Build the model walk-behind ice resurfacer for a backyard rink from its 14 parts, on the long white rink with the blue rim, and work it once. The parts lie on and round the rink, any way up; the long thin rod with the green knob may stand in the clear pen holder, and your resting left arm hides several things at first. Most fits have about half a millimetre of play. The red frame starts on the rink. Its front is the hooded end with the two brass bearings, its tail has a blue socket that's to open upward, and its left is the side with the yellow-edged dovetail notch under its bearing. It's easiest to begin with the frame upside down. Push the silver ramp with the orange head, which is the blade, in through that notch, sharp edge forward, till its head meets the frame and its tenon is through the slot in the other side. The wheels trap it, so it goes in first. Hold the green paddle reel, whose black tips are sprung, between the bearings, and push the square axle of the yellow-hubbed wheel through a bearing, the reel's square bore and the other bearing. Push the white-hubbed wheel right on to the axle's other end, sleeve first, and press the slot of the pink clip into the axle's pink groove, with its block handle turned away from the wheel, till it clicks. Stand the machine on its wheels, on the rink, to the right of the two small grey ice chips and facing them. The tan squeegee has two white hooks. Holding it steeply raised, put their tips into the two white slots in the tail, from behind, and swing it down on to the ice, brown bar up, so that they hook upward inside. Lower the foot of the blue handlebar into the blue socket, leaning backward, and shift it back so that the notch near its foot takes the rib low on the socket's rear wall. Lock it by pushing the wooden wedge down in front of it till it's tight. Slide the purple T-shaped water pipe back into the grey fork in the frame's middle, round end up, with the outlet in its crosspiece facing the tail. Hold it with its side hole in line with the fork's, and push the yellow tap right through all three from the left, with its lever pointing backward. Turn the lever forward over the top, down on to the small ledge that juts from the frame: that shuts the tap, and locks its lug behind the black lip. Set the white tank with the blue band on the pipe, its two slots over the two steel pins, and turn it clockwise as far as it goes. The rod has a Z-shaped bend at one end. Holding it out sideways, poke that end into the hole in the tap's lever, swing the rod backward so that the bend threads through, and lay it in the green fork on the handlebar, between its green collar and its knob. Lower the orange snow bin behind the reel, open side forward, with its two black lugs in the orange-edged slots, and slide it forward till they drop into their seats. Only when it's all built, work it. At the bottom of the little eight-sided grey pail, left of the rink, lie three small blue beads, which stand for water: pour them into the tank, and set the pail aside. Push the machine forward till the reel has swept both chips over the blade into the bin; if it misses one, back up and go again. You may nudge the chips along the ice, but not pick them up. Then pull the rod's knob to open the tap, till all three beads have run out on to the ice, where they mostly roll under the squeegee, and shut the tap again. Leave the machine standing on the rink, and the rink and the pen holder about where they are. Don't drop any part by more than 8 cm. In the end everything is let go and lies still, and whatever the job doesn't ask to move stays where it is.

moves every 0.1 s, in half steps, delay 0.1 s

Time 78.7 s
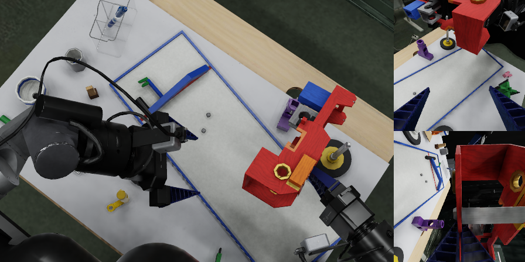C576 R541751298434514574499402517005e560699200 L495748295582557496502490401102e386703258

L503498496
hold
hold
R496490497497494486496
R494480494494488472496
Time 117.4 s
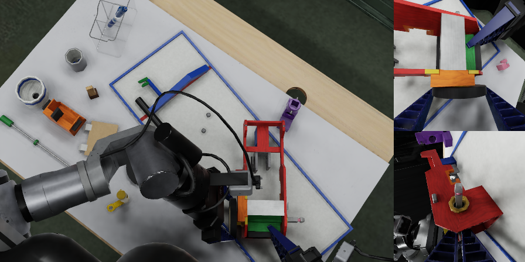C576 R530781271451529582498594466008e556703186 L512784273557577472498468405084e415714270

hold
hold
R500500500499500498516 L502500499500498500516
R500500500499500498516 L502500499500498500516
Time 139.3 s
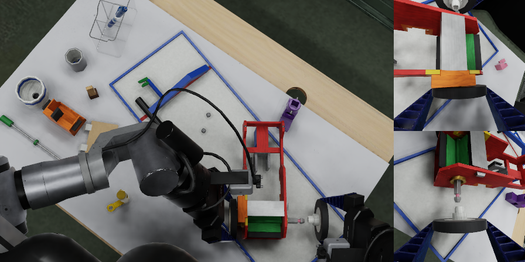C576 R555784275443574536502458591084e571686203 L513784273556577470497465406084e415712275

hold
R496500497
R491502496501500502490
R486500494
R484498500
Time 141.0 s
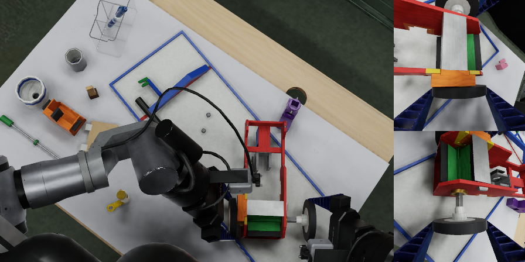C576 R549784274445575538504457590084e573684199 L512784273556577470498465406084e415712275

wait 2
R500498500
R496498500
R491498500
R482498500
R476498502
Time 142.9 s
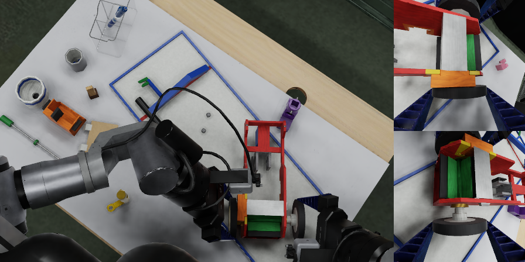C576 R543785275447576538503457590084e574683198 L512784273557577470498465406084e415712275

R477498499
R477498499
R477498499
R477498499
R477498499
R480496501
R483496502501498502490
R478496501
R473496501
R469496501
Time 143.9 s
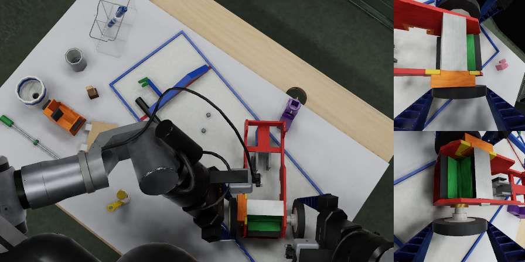C576 R543785275447576538503457590084e574683198 L512784273557577470498465406084e415712275

R466496500
R463496499500496504490
R459496499501496506490
R461496498499496507490
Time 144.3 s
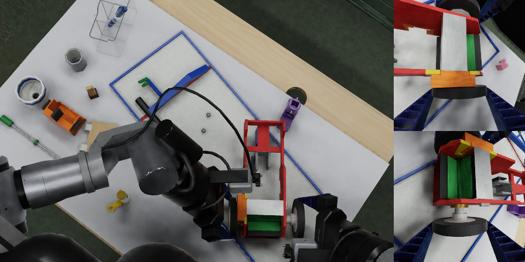C576 R543784275448577539503457590084e574682198 L512784273557577470498465406084e415712275

R461496498499496507490
R462496497499496507490
R462496497499494507490
R462496497499494507490
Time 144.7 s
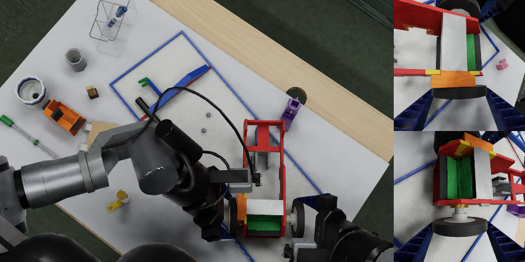C576 R543784275449576539504457590084e574682198 L512784274556577470498465406084e415712275

R462496497499496507490
R462496497499496507490
R462496497499496507490
R465494498498496505490
R470492498499496503490
R465492498499494503490
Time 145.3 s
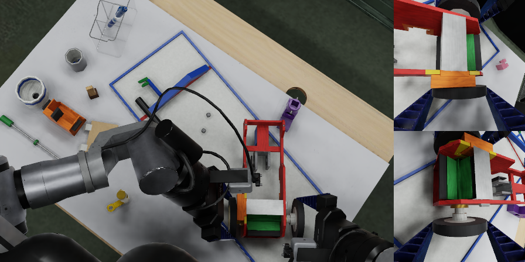C576 R543784275449577538503457590084e575682198 L512784274556577470498465406084e415712275

R465494498499496503490
R470498498
R465498498
R462496497498496505490
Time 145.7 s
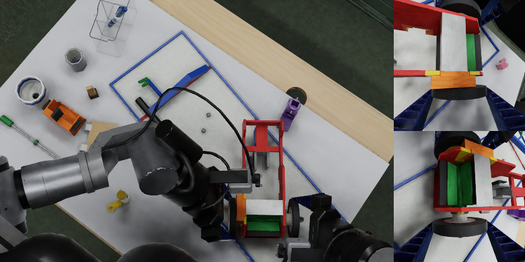C576 R541784275449577538503457590084e575681198 L512784273556577470498465406084e415712275

R464496496499496507490
R465496498501496506490
R465496498499496507490
R464496496499496507490
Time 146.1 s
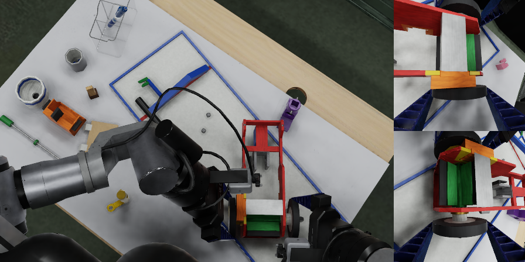C576 R541784275450577538502457590084e575681199 L512784273556577470498465406084e415712275

R464496496499496507490
R465496498499496507490
R465496498499496507490
R464496496499496507490
R464496496498496505517
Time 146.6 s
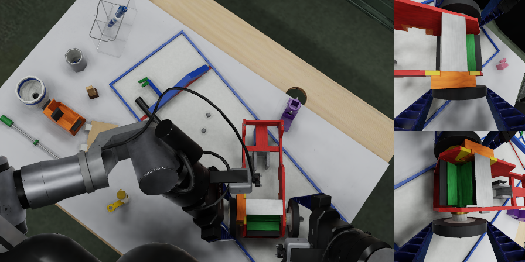C576 R541784275450577538502457590084e575681199 L512784273556577470498465406084e415712275

R465496498498496505517
R471498497500496504513
R491498500
R491498500
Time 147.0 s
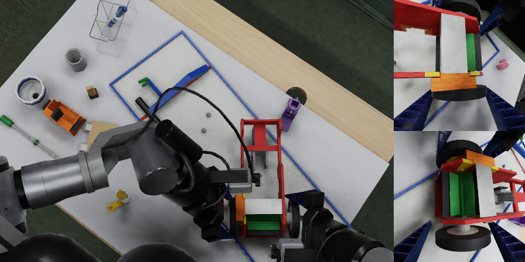C576 R537784275447577537502458591099e575681198 L512784273556577470498465406084e415712275

R491498500
R491498500
R508464482501502506500
R525430462500506509500
R517434455500516516460
R496450459501524522460
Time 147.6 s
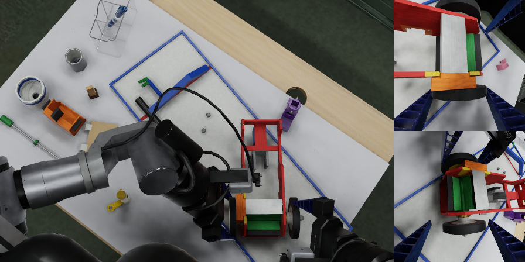C576 R539775270445574539508458590092e578676191 L512784274557577470498465406084e415712275

R484468454500526525460
R487472459501526522466
R487482459499526523479
R487486459500526525493
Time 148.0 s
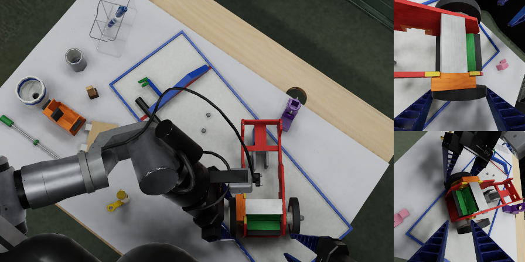C576 R535768261440563549531462587036e578674177 L512784273557577470498465406084e415712275

R486496457499528523500
R485502456499528523500
R486510457499528523500
R486516457500526525500
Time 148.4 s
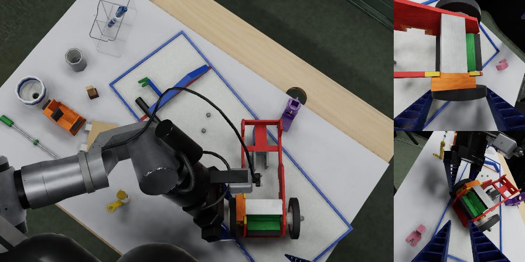C576 R531767252440552561554469579032e572678164 L512784273557577470498465406084e415712275

R488524456500526525500
R490530456499528523500
R487538455498528522500
R486544453497528524500
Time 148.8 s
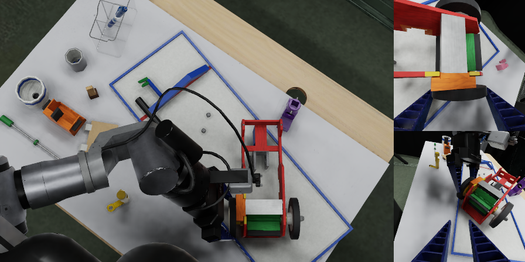C576 R527771244444541572572481567032e562685154 L512784273557577470498465406084e415712275

R490550456497526524500
R493550461498522517500
R497540470498518513500
R498532476497514511500
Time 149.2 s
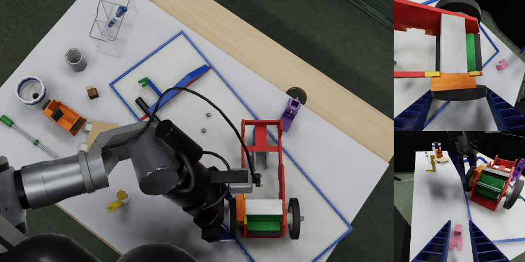C576 R523781236452532582585495552032e549694150 L512784273557577470498465406084e415712275

R501528481498510508500
R500524484499508507500
R502520487500506504500
R503518489499506503500
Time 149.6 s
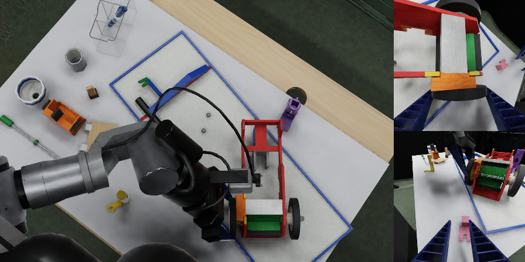C576 R522785233455530584588500548032e545698151 L512784273557577470498465406084e415712275

R504514491499506503500
R502514492499506503500
R502514490497504504500
R502514490497504504500
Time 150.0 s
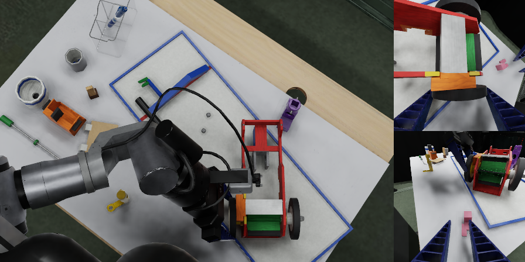C576 R522787231457528586590502544032e542700153 L512784273557577470498465406084e415712275

R504508495
R504504500
R506502499
R506502499
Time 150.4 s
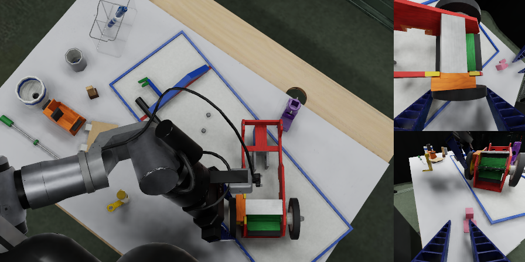C576 R521789230458528586590504543032e541701154 L512784273557577470498465406084e415712275

R504500500
R505500502
R504500500
R506502499
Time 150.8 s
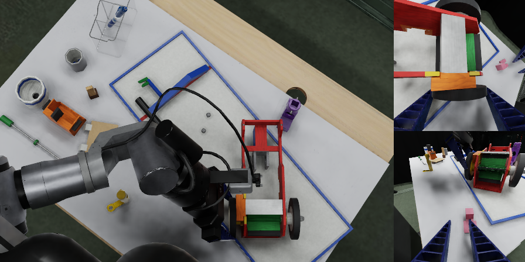C576 R521788230458528586590504543032e541701154 L512784273557577470498465406084e415712275

R506502499
R506502499
R506502499
R506504499
R506504499
R506502499
R504500500
R504500500
R506502499
R506502499
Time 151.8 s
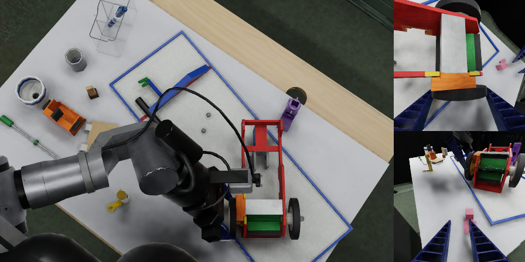C576 R521788231458528586590504543032e541701154 L512784273557577470498465406084e415712275

R505502497
R506502499
R505504497
R505504497
R506502499
R504500500
R504500500
R504502500
R506502499
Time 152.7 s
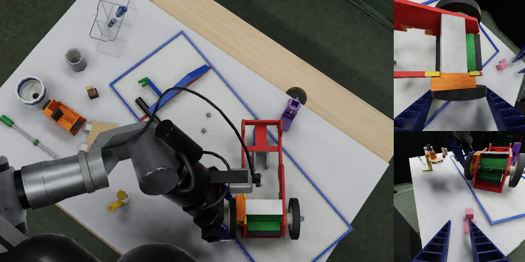C576 R521788230458528586590504543032e541702154 L512784273557577470498465406084e415712275

R506502499
R506502499
R506502499
R513504502501502497500
R521506505
R523508506500502496500
R526508506499502494500
R523508506499502494500
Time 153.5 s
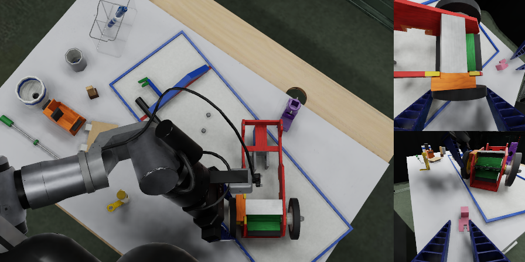C576 R524789231459528587591502542032e541702155 L512784273557577470498465406084e415712275

R516508512
R504508516
R499508519
R497508515
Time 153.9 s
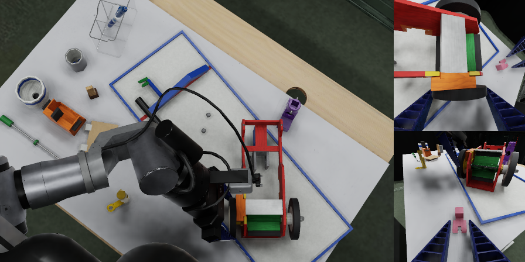C576 R525791234460529587591500541032e541703156 L512784273557577470498465406084e415712275

R497508515
R499506507
R498506510
R497508511
